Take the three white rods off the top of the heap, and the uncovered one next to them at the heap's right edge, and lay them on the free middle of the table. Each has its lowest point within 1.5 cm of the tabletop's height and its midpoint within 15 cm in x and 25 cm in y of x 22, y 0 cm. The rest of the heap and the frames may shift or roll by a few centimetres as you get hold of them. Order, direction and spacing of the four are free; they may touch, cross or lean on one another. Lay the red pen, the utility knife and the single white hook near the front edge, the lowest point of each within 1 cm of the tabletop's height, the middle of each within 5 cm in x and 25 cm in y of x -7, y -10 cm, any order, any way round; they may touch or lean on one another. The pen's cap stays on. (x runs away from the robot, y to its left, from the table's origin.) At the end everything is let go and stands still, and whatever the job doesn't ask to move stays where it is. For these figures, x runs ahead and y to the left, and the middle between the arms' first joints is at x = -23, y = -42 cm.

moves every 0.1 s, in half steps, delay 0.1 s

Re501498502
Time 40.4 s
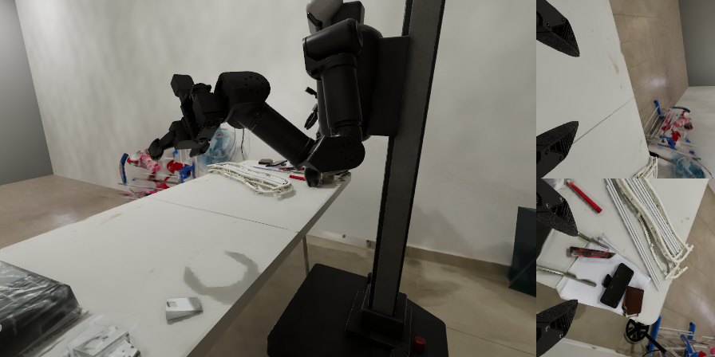C517 R552549666446584501499499600093e629514598 L433545443446558561576503565092e542537417

R501502502501498497500e505492504
R502506503502496496500e511484510
R503510505501494494500e517474513
R507514503500494493500e519466516
R506516506502492492500e521458520
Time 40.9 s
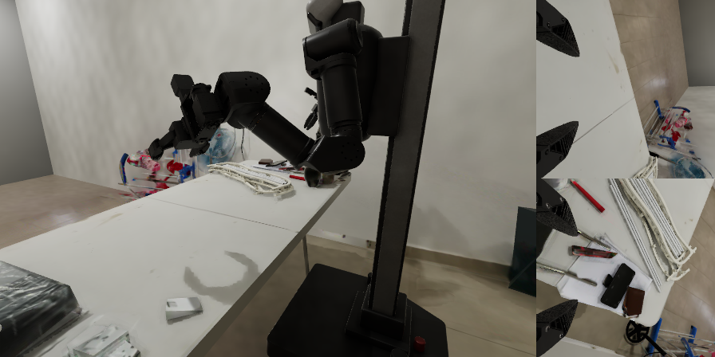C517 R552550667448586500495497600093e631509601 L433545443446558561576503565092e542537417

R505520504501492490500e521450522
R506524501500492488500e518444526
R502526499500490488500e515438528
R501528497499492487500e509432530
R500530496499494487500e501428532
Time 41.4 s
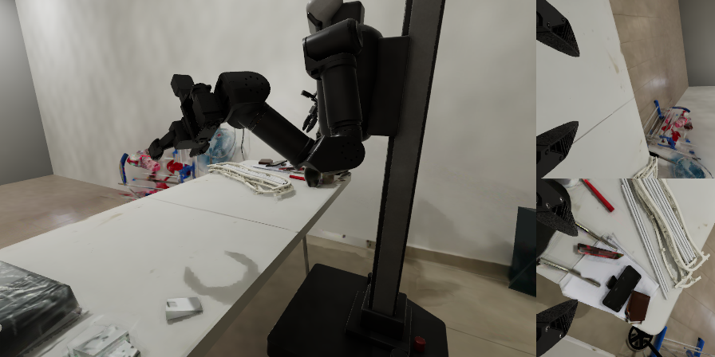C517 R551554667455589496488498599093e635495608 L433545443446558561576503565092e542537417

R498534492497494488500e494428532
R496538490496496486500e485428533
R493542488496498486500e473428533
R491544485497500488500e465432531
R492548484496502486500e457436529
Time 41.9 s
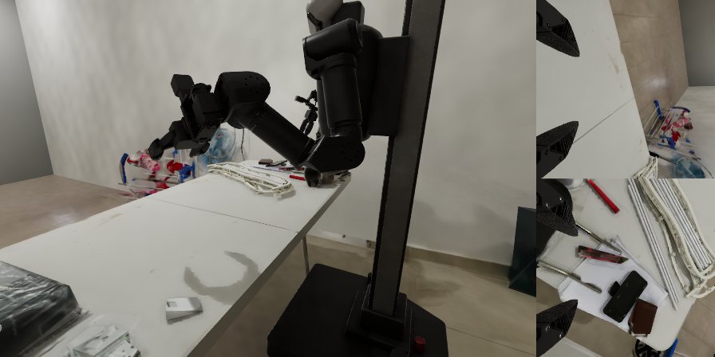C517 R547563665463593493485501599093e629477616 L433545443446558561576503565092e542537417

R491550485496504486500e445444529
R487550487499506487500e438452526
R487556482499508487500e434460522
R488554484499510487500e430466520
R491556485501510486500e428476516
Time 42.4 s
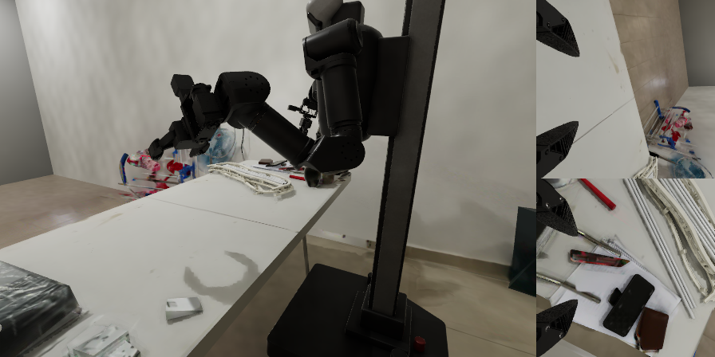C517 R541575661472596493492505600093e615465622 L433545443446558561576503565092e542537417

R493558485501510486500e429486511
R494558483502510487500e431492507
R495554484504510488500e437496504
R498550485504510488500e440502502
R499546487503508489500e446506500
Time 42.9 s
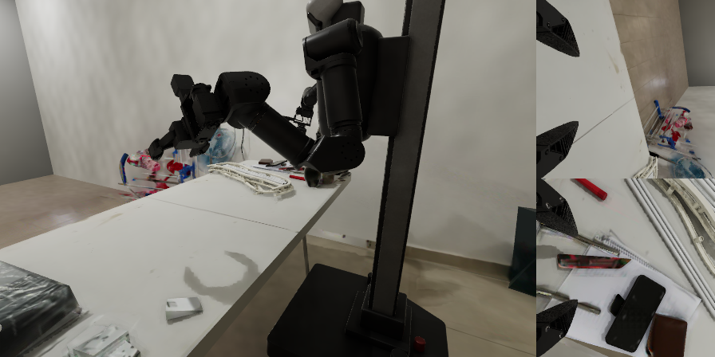C517 R538588657481598498503503600093e598462624 L433545443446558561576503565092e542537417

R503540489504508491500e455508499
R502532492505506492500e466506498
R503524493503504493500e473506498
R502514496e485504498
R502506499e494502499
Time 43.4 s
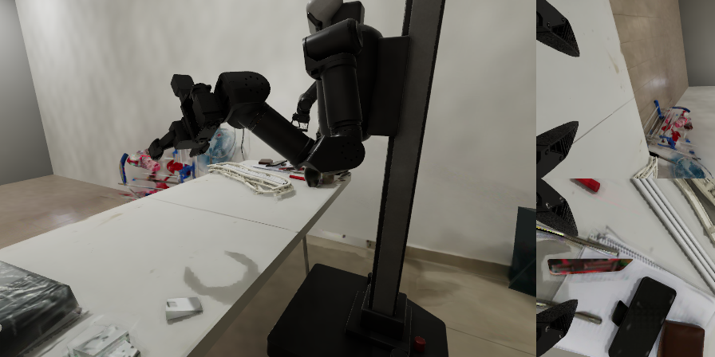C517 R538594654486599501508500600093e590463624 L433545443446558561576503565092e542537417

hold
hold
hold
hold
R503504501500500500460
R504508500500500500460
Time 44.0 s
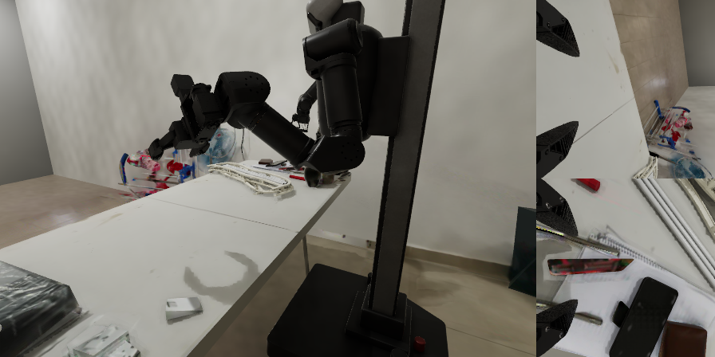C517 R538595654486599501508500600088e589464624 L433545443446558561576503565092e542537417

R505510497500500500460
R503508498500500500473
R503506498500500500487
R503508498500500500495
R503510498
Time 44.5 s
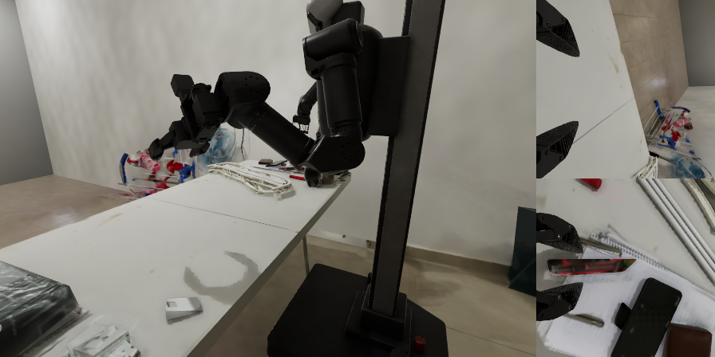C517 R539597654486599502508500600045e589465624 L433545443446558561576503565092e542537417

R502508499
R500508500
R500508500
R502510499
R502508499
